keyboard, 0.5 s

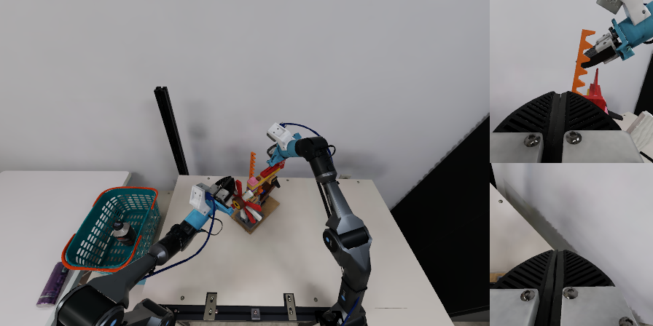R 122 531 596, -36 66 66, 69 -29 66, 0. L -33 550 450, 58 -16 80, 78 -16 -60, 0. Camera 853, 2 71 70, 100 -3 0

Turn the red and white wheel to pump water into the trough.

R> f1
